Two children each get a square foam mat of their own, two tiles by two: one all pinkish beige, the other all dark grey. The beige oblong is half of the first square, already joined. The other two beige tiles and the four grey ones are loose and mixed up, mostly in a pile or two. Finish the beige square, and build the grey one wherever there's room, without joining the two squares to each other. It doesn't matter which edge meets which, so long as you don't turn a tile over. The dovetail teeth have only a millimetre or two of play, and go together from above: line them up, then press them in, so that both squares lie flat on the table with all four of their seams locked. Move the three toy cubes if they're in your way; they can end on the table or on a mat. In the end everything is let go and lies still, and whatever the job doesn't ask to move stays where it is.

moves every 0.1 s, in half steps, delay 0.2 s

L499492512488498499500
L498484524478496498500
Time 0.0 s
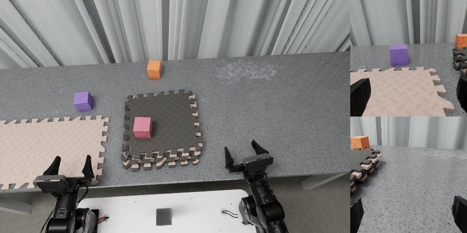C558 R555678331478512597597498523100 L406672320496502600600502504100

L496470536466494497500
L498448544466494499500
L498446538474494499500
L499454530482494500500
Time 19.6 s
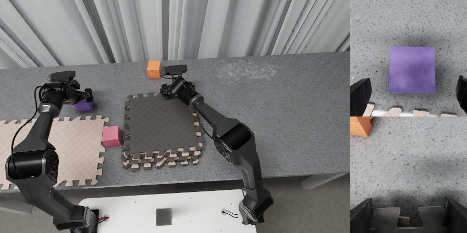C558 R497686402493580560599500512072 L394676385490584553598501518099

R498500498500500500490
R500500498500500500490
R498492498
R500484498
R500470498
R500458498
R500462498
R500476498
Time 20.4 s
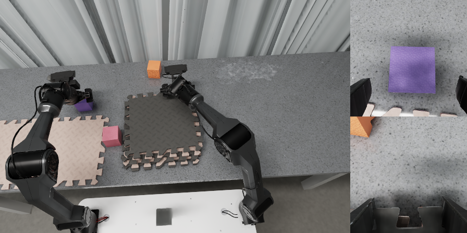C558 R496684402492580559599500512072 L394676385490584553598501518099

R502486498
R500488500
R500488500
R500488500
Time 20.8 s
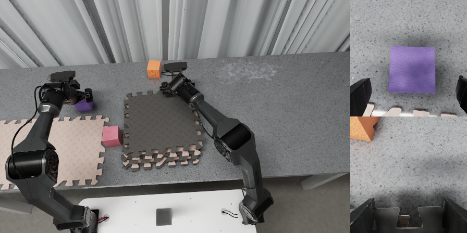C558 R496682402493580559599500512072 L394676385490584553598501518099

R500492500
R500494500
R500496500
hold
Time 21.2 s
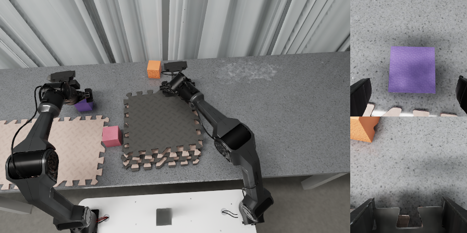C558 R496681402493580559599500512072 L394676385490584553598501518099

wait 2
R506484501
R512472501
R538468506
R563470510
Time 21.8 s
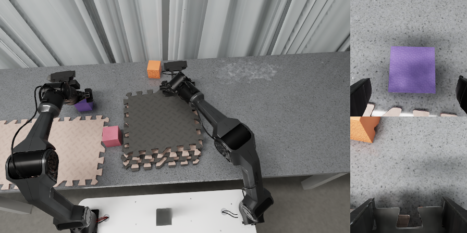C558 R497680402493580559599500513072 L394676385490584553598501518099

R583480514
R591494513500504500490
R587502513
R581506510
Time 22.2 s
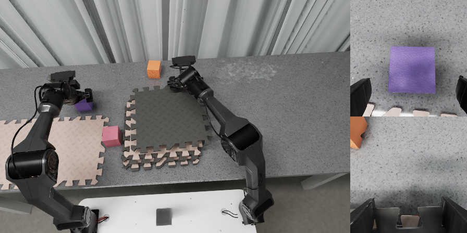C558 R509675404494580559599500511072 L394676385490584553598501518099

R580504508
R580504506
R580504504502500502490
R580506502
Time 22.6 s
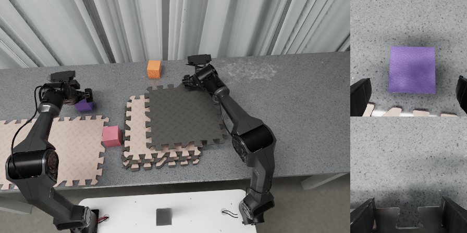C558 R521675405494581559599499510072 L394676385490584553598501518099

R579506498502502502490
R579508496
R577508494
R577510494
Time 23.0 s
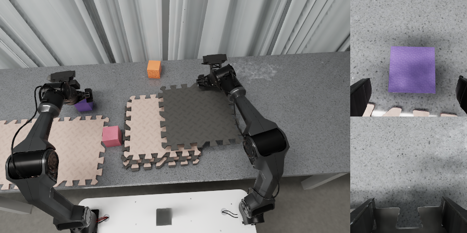C558 R538675404496581559600499509072 L394676385490584553598501518099

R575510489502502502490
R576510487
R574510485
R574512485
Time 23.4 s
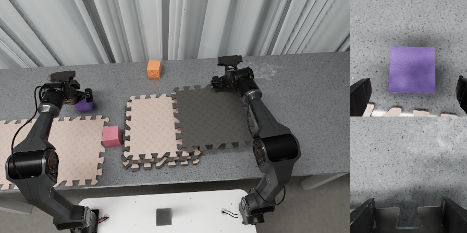C558 R550675402496581559600498509072 L394676385490584553598501518099

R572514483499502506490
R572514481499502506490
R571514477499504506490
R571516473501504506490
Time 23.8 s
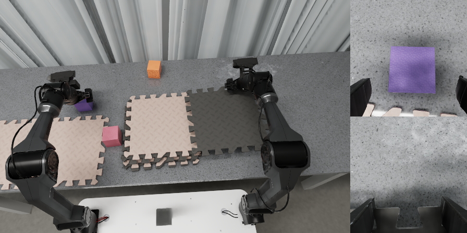C558 R564674398497581559600498508072 L394676385490584553598501518099

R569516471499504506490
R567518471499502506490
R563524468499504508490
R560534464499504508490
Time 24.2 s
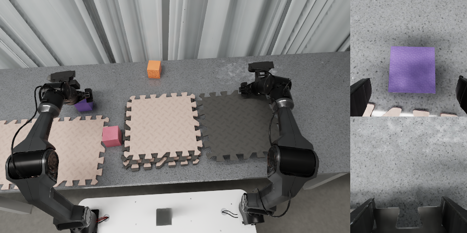C558 R579673392499580559600497507072 L394676385490584553598501518099

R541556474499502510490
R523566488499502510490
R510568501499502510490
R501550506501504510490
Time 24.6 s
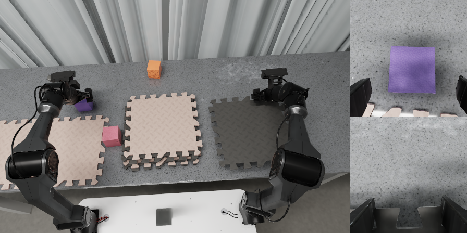C558 R588678385498581559600496507071 L394676385490584553598501518099

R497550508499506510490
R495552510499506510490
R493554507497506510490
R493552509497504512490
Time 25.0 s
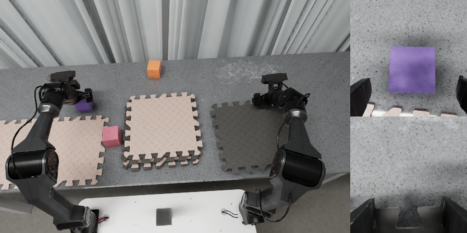C558 R589681385499580560600496508071 L394676385490584553598501518099

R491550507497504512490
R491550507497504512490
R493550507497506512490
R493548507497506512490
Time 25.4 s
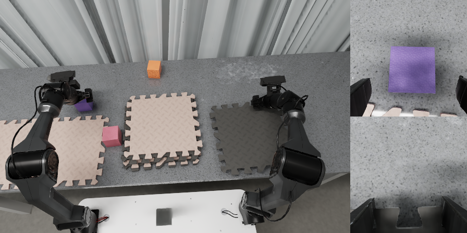C558 R589685385498580560600496508071 L394676385490584553598501518099

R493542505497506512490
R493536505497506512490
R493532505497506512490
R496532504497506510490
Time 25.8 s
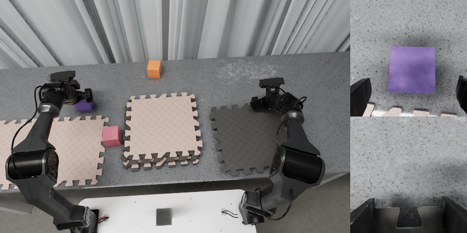C558 R589687385498580560600496508071 L394676385490584553598501518099

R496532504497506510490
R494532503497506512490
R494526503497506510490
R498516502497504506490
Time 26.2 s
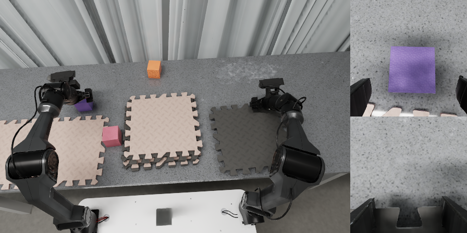C558 R589689386498580560600497508071 L394676385490584553598501518099

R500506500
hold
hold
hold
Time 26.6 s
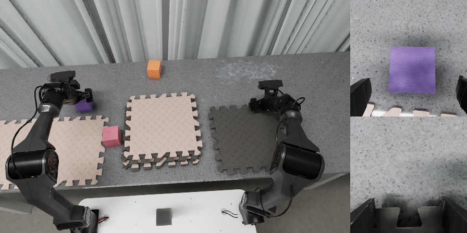C558 R588691386496580559600500506071 L394676385490584553598501518099

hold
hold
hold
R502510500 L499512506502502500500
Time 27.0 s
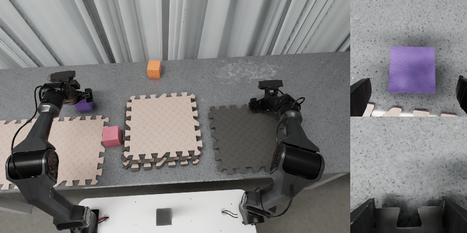C558 R588691386496580559600500506071 L394676385490584553598501518099

R504518498500502500490 L497524512502504500500
R504524498 L496544520504506500500
R506522501 L494564523502506500500
R506514503500500500517 L496572524
R504506502500500500517 L496568524
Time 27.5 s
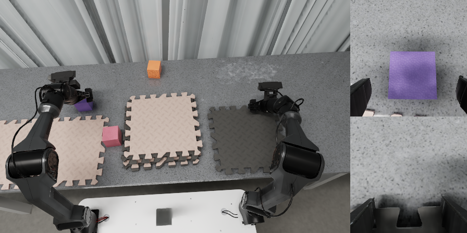C558 R588694386497581559600501504071 L393680388491582556599500515099

R504502500500500498512 L498550518
L499536512
R502488500 L500522504500500500460
R502478500 L500514500500500500460
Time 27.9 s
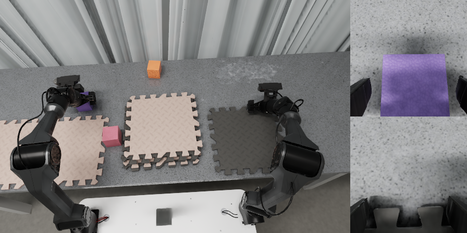C558 R589695386497581559600502503087 L393687391492583556599501514099

R500460500 L500512498500500500464
R500448500 L500510498498500500483
R500448500 L500510498498500500493
R500462500 L500510498498500500495
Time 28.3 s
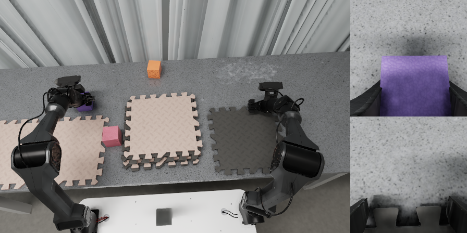C558 R589692386497581559600502503087 L392688391491582556599501514055

R500478498 L500510498498500500495
R500484500 L500508498498500500495
R500486500 L500506498498500500505
R500486500 L500498498
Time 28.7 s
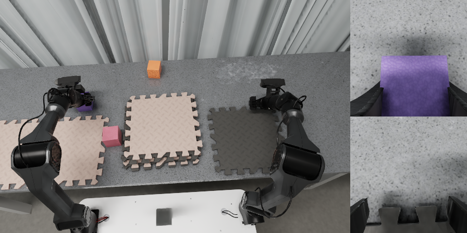C558 R589689386497581558600502503087 L392689391491582556599501514055

R500486500 L500490498
R500488502 L500488498
R500492502 L500484498
R500496502 L500478498
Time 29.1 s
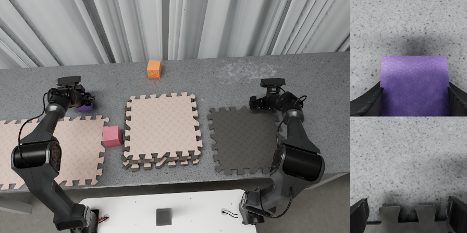C558 R589688386497581559600501503087 L392689391491582556599501514055

L500474498
L500470500
L500466502
L500464502
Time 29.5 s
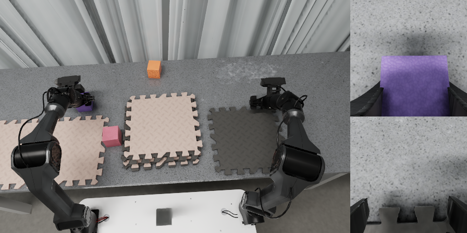C558 R589687386497581559600501504087 L393688390492584554599501514055

L500468502
L500472502
L500472504
L500472504
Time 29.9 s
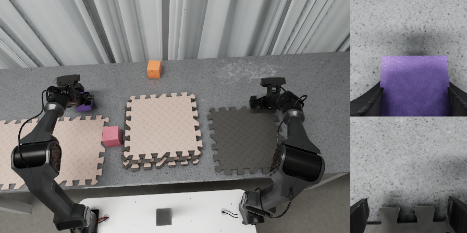C558 R589687386497581559600501504087 L393687390492584553599501514055

L500472504
L500478502
L500482502
L500490500
